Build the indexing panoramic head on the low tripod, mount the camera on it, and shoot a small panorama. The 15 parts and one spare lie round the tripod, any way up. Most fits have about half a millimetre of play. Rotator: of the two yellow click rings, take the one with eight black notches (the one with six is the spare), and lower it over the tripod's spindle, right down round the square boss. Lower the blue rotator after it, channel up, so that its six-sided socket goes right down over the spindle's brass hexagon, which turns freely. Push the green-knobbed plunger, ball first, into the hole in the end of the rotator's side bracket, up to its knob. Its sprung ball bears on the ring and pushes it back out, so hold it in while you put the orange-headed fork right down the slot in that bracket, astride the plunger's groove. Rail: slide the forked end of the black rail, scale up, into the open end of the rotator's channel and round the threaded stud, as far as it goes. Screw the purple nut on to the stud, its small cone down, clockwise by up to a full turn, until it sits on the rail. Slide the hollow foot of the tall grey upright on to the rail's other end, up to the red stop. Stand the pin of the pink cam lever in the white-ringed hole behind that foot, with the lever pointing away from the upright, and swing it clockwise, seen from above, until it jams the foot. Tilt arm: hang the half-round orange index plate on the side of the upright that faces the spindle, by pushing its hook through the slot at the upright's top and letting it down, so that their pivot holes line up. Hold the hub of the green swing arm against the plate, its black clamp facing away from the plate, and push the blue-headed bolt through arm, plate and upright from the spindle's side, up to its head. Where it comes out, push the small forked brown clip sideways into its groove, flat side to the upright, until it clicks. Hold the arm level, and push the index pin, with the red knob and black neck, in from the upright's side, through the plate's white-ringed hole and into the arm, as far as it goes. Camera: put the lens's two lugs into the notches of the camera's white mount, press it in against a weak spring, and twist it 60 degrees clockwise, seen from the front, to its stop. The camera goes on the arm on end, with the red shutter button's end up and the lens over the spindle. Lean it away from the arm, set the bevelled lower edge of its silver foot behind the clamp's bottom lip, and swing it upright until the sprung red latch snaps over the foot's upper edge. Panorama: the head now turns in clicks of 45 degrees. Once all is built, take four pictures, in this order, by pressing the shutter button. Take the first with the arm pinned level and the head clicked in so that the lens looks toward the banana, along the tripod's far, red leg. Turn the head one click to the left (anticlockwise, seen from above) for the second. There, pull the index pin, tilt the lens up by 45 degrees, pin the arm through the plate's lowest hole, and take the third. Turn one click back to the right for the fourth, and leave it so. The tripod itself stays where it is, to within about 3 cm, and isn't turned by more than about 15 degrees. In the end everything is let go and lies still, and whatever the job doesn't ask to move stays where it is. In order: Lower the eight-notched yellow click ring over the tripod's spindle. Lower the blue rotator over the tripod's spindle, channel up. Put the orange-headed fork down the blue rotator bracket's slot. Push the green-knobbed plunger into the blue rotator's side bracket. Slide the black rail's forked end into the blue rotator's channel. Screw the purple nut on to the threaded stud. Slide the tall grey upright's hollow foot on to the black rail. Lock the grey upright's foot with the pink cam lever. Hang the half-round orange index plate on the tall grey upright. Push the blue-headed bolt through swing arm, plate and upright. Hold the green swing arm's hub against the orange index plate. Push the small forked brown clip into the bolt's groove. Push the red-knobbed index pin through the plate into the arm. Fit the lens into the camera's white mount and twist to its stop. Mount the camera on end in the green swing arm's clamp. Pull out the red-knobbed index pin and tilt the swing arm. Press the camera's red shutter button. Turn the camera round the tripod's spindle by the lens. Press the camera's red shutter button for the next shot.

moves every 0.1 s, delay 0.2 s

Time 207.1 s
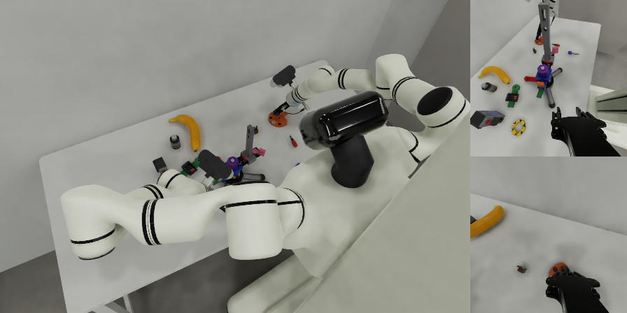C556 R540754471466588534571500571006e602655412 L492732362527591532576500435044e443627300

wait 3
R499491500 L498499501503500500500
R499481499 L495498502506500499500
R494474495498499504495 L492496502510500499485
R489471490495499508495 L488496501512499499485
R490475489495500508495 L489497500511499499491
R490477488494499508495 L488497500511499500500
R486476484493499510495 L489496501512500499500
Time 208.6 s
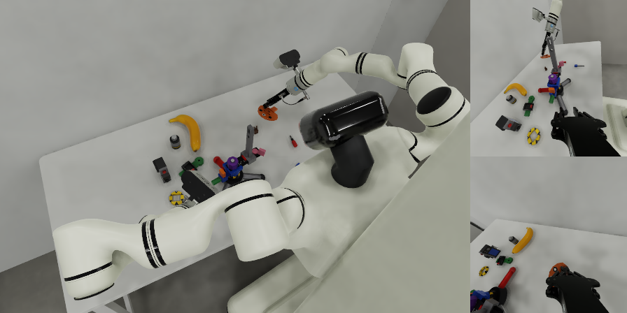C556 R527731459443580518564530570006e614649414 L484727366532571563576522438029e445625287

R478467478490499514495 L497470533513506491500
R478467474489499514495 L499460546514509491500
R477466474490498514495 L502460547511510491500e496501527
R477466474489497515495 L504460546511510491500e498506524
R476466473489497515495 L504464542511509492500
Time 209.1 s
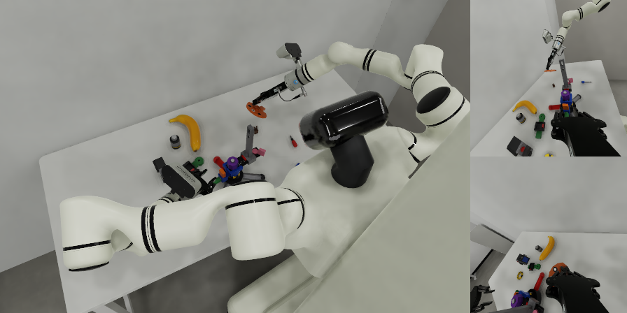C556 R515714448425566505552555565006e618649413 L481713380545550574575524438029e443625296

R476468473488498514495 L505464543510508491500
R475466472489497515495 L505462544511508490500
R475465472489497515495 L507465543510508491500e507524529
R475465472488497515495e493510496 L511468542510507492500e510527529
R480472478491497512495e493508497 L513487526505504495500
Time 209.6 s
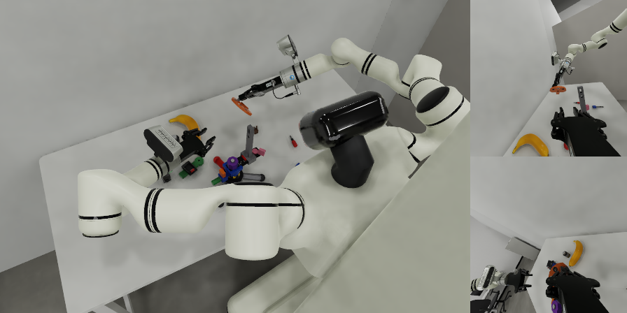C556 R502695435410542490531578554006e617655410 L482693403562527574570523433029e444630311

R487481487494499508495 L514498515502502498500
R490486490496499506495 L509500509
R492489491497499505495 L505500508
R494491493497499504495 L504500507
R495493494497499503495 L502499504e502506499
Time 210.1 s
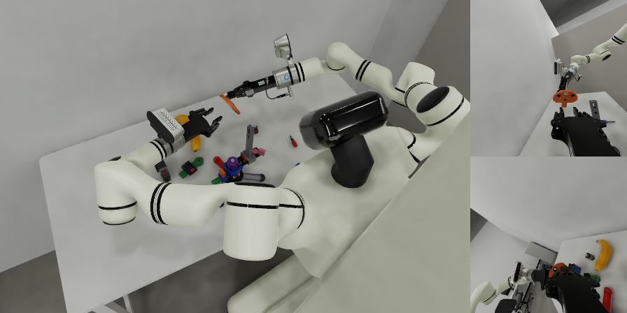C556 R494684427405525483515588545006e614659408 L487688413567518572568524431029e447637319

R496494495498499502495 L500499502e501506497
R496494496498499502495 L500503499
R496493496498499503495 L500502500
R496493496499499503495
R496494496
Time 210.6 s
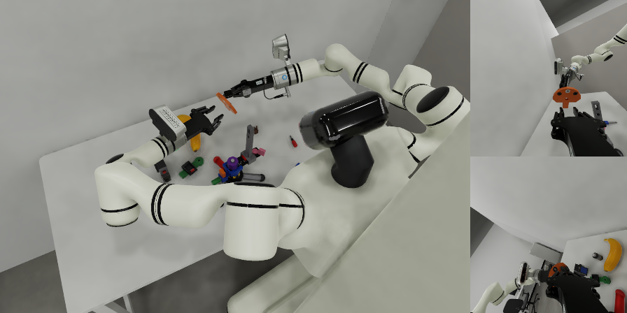C556 R492680424404520481510590541006e612660408 L487688415567518572568524431029e447638319

R498497498
R499498498
hold
hold
hold
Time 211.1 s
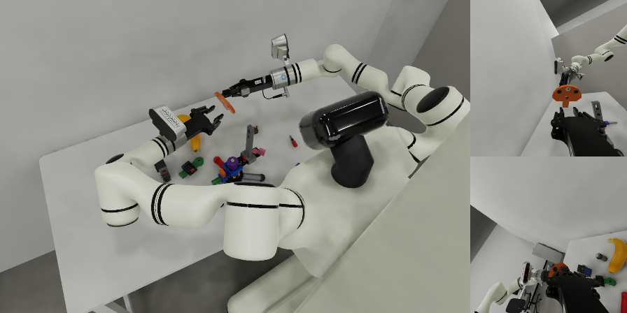C556 R491679423404517480508591541006e612661407 L487688415567518572568524431029e447638319

hold
L502500502
L504501504
L504501504
L505500504501501499500
L506500505
L506500504
L505500505
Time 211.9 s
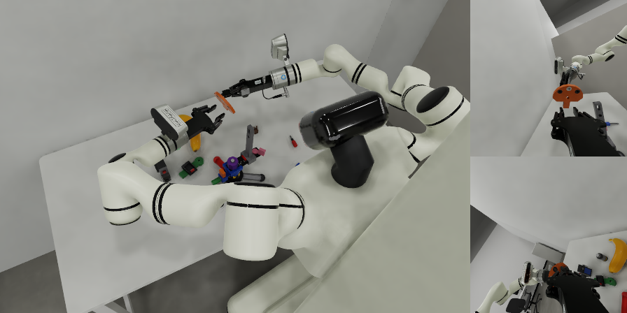C556 R491678423404517480508591541006e612661407 L489689416567517572568524431029e448640320

L506500505
L505500504
L505500505502500500500
L505500506
L504500505
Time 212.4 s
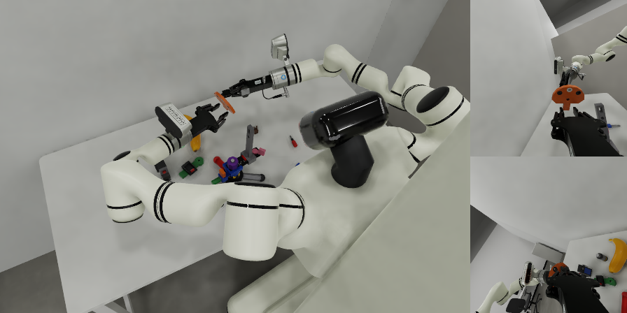C556 R491678423404517480508591541006e612661407 L491689418567516572568524431029e448640322

L503500504
L503500504
L503500504
L503499504
L502499503
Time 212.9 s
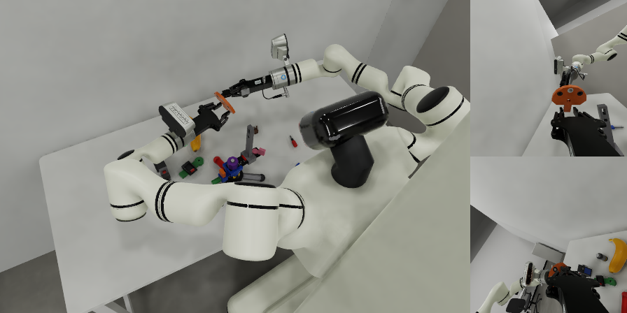C556 R491678423404517480508591541006e612661407 L493690420567516572568525431029e449642323

L501499502
hold
hold
L500499501500500500471
L500499501500500500471
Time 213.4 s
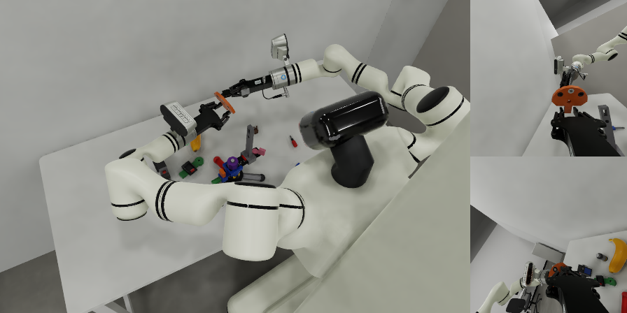C556 R491678423404517480508591541006e612661407 L494690421567516572568525431029e450642323

L500500500500500500484
L500500500500500500484
L500500500500500500484
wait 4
R500500500499500500514
R500500500499500500511
R500500500499500500508
hold
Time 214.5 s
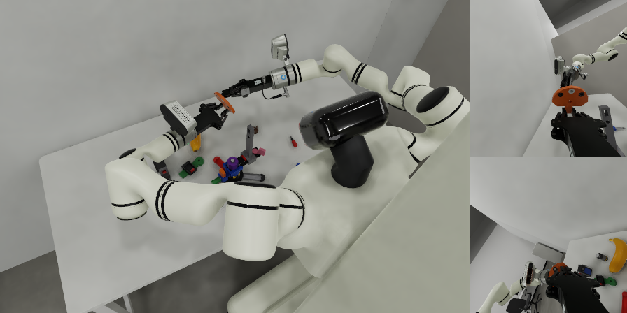C556 R491678423404517480508591541011e612661407 L494689421567516572568525431017e450642323

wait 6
R503499501
R507499502
R512498504
R514498503
R513498503
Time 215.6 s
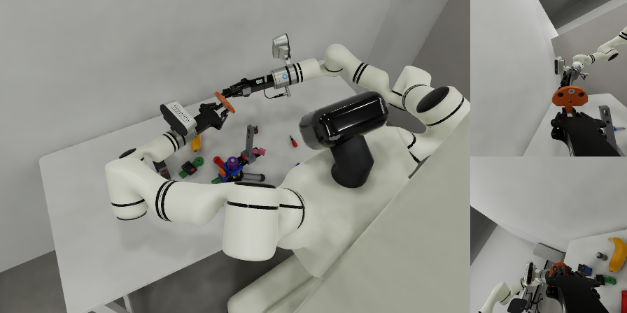C556 R492678423404517480508592540015e613661407 L494689421567516572568525431017e450642323

R511499502
R509499502
R506500501
R506500501
R507499501
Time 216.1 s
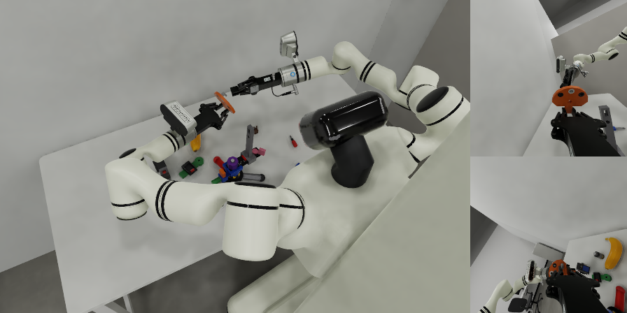C556 R497677425404517480508592539015e617660407 L494689421567516572568525431017e450642323

R508499502
R507499502
R504500501
R502500500
hold
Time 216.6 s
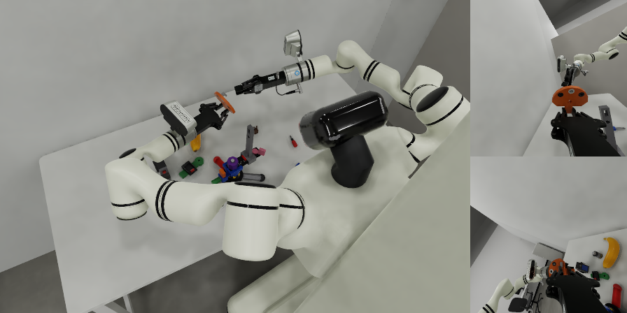C556 R500677425404517480508592539015e619660406 L494689421567516572568525431017e450642323

hold
R503504501504501500500 L500501499502500502490
R505508503507501500500 L500502498504500504490
R507515507511501499500 L500503496507498507490
R509519508514502499500 L501504495510498510490
R511524509515503499500 L500507493510498511490
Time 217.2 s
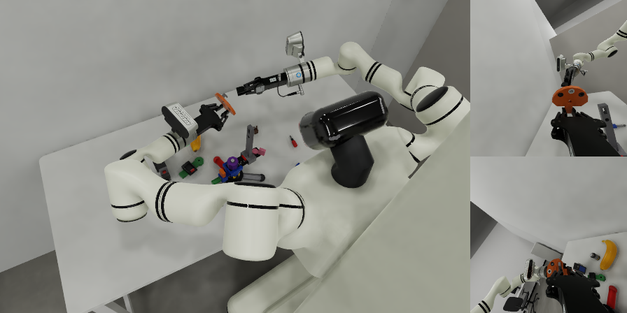C556 R502679426404519481508588546015e620661405 L494690420567515573567531433017e449643322

R512526509517502499500 L499507493512497512490
R512526510518502499500 L500508491512497513490
R512526510517502498500 L501509491511498513490e500505487
R513526509517502498500 L501508492511498512490e501505489
R513525509518502498500 L499506494511497512490
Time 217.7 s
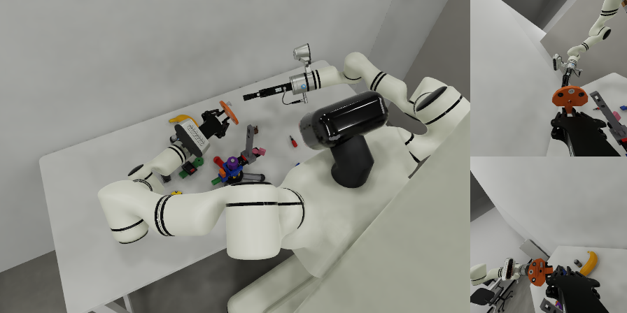C556 R507691431404525491511569571015e624665400 L495693417561513578558560445017e449647313

R512526509517502497500 L500506493511497513490
R512526509517502497500 L502507492511497513490
R512526509517501498500 L502508492511497513490
R513526509517501497500 L502508492510497513490
R513527509517502496500 L501507492510497513490e506509488
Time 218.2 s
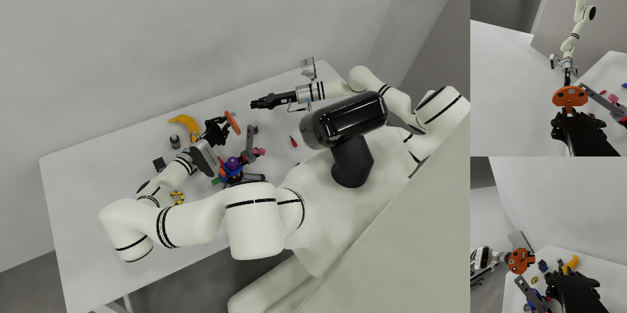C556 R514704435405530503515540590015e626670393 L495696413554510583541583463017e451651306

R512525509516502497500 L501507492510497512490e506509490
R507517505509501498500 L501503496506498506490
R506514504507501498500 L501503496506497507490
R507514506510501498500 L500503495509497512490
R507514504507501498500 L502506494505498508490
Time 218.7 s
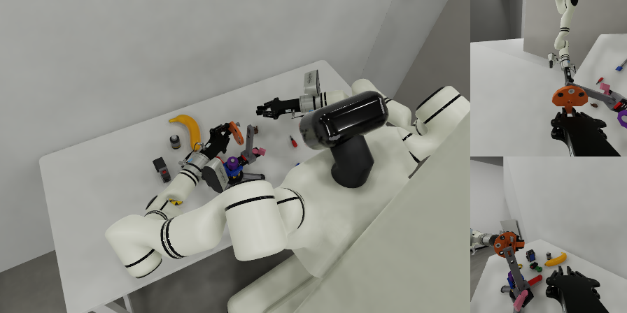C556 R519714439406533512517514597015e625675387 L496699410549507587524595479017e454657300

R505511503505501498500 L501504496506498508490e505505496
R504510504506500498500 L501504496508497511490e506507496
R504508503504500499500 L501504496505498507490
R502503500 L502503497504498505490
L503503498505498507490
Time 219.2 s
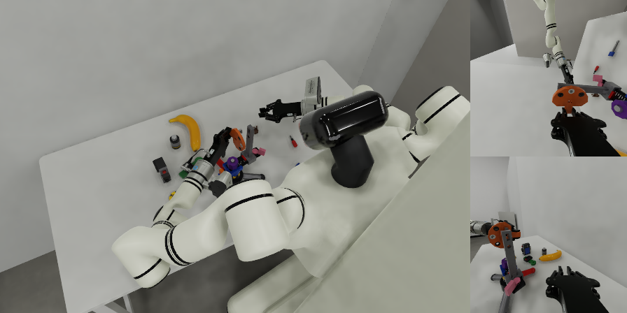C556 R521720441407534517518500598015e625677384 L496701407544504589506599492017e458660297

L504503501503498504490
L504502504502499502490
L505501504e500501506
L505500503e498499505
L502498503
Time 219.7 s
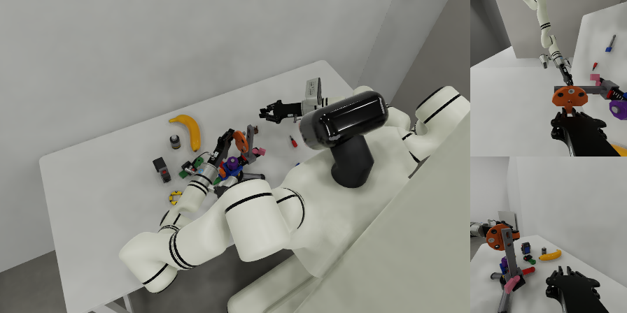C556 R522720441407534517518500598015e624677384 L498703407542502591499600498017e460663295

L500499502
hold
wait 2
L501500501500499501490
L504500503
L503498502
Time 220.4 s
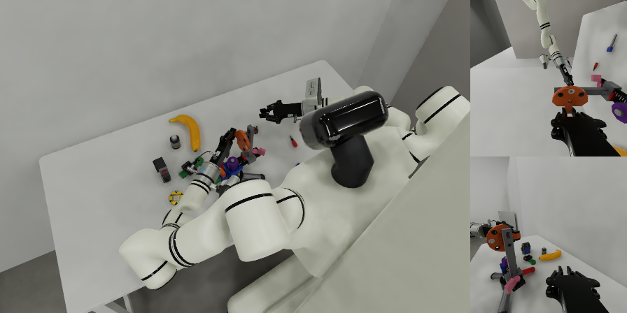C556 R522720441407534517518500598015e624677384 L499703408542502591499600498017e460663297

L500498501
hold
hold
L500499501
L500500501
L501500501
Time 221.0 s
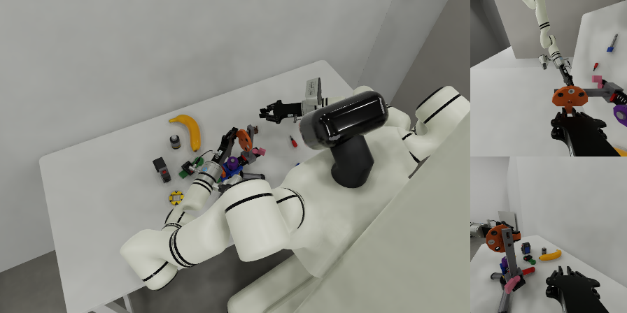C556 R522720441407534517518500598015e624677384 L500703408542502591499600498017e460663297

L502500502
L501500502
L501499502
L502499502
L504499503
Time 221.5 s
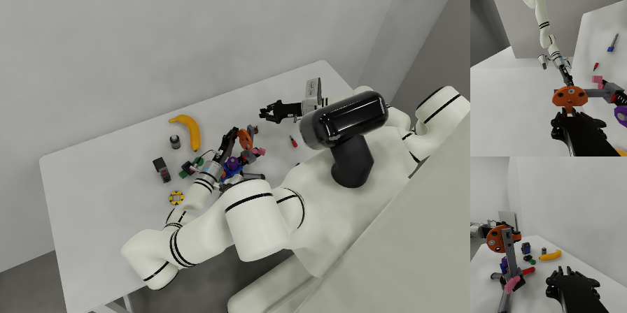C556 R522720441407534517518500598015e624677384 L501703409542502591499600498017e461664297

L505499503
L504499503
L504499503
L504499504
L504500503
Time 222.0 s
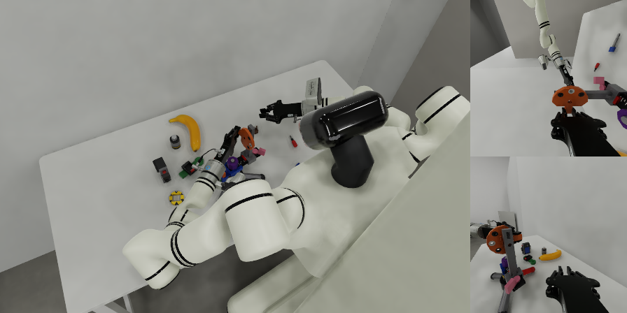C556 R522720441407534517518500598015e624677384 L503703410542502591499600498017e461664297

L503500502
L502499502
L501500502
L501500502
L501501501
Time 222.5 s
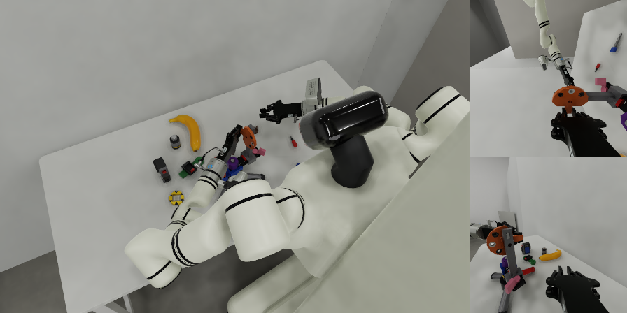C556 R522720441407534517518500598015e624677384 L504703411542502591499600498017e462665298

L500502501
L500503500
L501503500
L501503500
L501503500
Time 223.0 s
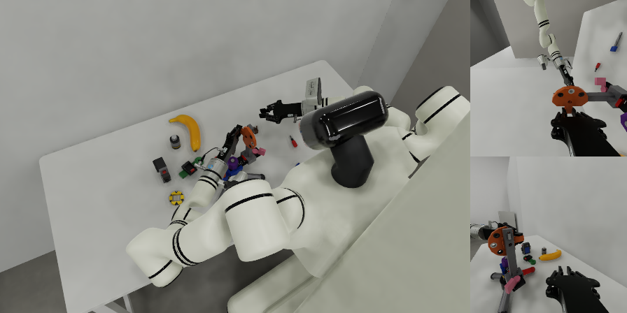C556 R522720441407534517518500598016e624677384 L504703411541502591499600498017e462666298

L501502500
L501502499
hold
hold
hold
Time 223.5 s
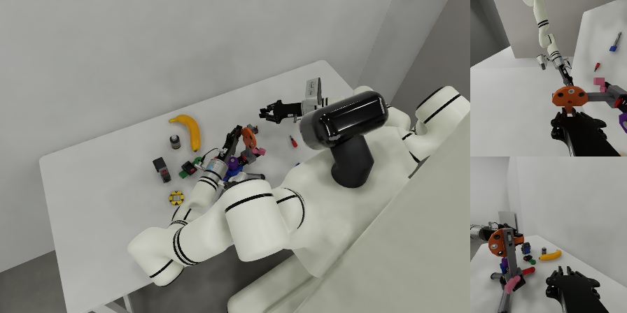C556 R522720441407534517518500598016e624677384 L504704411541502591499600498017e463666299

L501501500500500501514
L501500500500500501511
L501500500500500500509
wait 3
R501500500497502500500 L496500491
R503500500494503500500 L492500482
R506500499489504501500 L485500475494499501506
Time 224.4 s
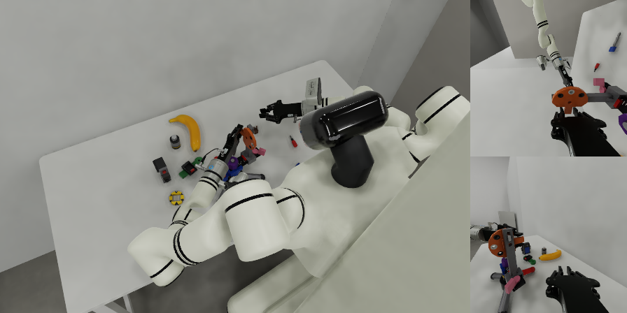C556 R521720441407534517519501598016e625677384 L504704411541502591498600499028e462665298

R508500499485506502500 L480499472487497502506
R508499499484507502514 L477500476483495502500
R509499499484507501514 L477501482482493503500
R509498499484507501509 L480500485482493503500
R510498499484508502500 L482502484481493502500
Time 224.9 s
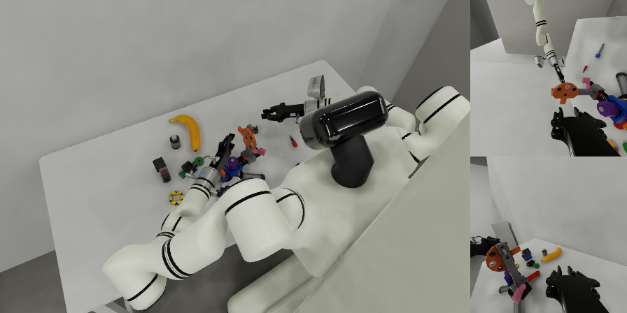C556 R524720440408536518528527592024e628675383 L497703400537519591497598481033e456655286

R510499499484508502500 L481505486482493500500
R510500499483508502500 L482507488482492499500
R509498500484507502500 L481510492482492499500
R509498499484507502500 L484512494483492497500
R509499499484508502500 L483514498484491497500
